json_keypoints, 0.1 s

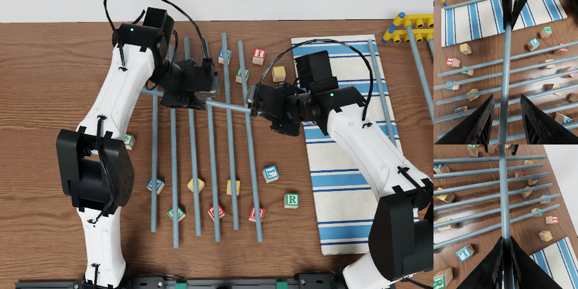R 386 -83 152, 31 50 -81, 95 -22 22, 12. L 414 62 168, -6 -58 -81, -98 18 -6, 39. Camera 17 31 925, 35 0 -94, -1 -100 0
{"right": {"points": [349.1, -143.3, 248.4, 370.8, -79.2, 148.0, 401.0, -86.2, 155.0]}, "left": {"points": [420.5, 131.4, 265.2, 384.5, 66.7, 166.3, 442.5, 56.3, 169.6]}}

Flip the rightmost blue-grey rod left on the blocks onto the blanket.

{"right": {"points": [338.4, -170.7, 249.5, 371.2, -109.7, 151.0, 389.6, -116.5, 155.0]}, "left": {"points": [387.5, 139.3, 305.5, 365.6, 65.6, 208.7, 425.4, 68.0, 211.8]}}
